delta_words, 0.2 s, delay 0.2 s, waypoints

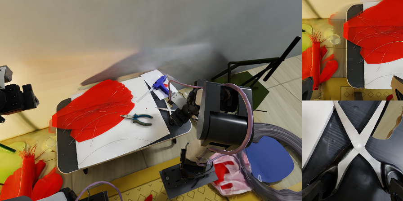R 130 670 423, -34 89 31, 67 0 74, 75. L -385 392 275, -15 88 45, 94 -2 35, 90. Camera 693, 0 80 61, 100 -1 0

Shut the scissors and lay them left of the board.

R right 1 down 11 near 2 tipnear 1 close 1
